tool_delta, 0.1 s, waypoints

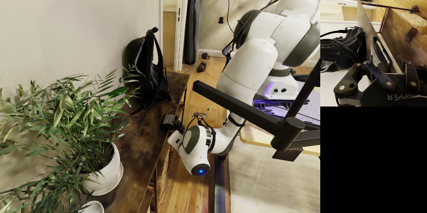R 82 638 623, -18 32 93, 8 95 -31, 61. Camera 656, 0 62 79, 100 0 0

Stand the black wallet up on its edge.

R495500517498496500501
